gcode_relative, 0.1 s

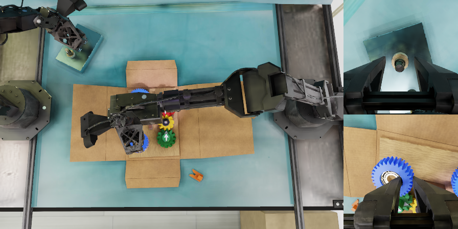R -87 75 80, -21 -6 -98, 96 18 -22, 14. L 249 278 59, 25 -23 -94, -70 -71 -1, 41. Camera -160 -29 823, 18 0 -98, 0 -100 0

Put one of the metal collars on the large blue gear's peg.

T1 G91 G1 X-0.4 Y-0.3 Z-0.8 A0.0 B0.0 C0.0 S0.0
T2 G91 G1 X0.0 Y0.0 Z0.0 A0.0 B0.0 C0.0 S37.4
